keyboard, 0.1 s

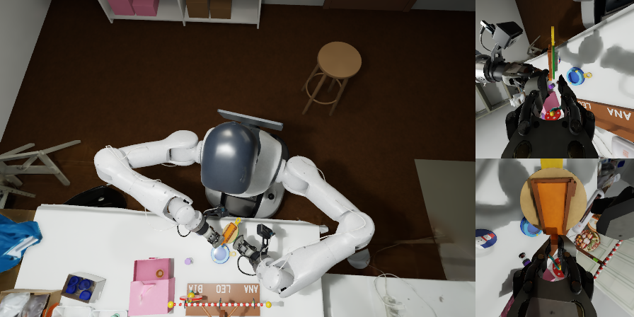R -78 1170 22, 54 73 -43, 53 -68 -50, 13. L 7 1129 21, -52 68 52, 64 71 -28, 16. Camera 1340, 0 95 32, 100 0 0

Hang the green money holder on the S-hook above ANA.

R> x13
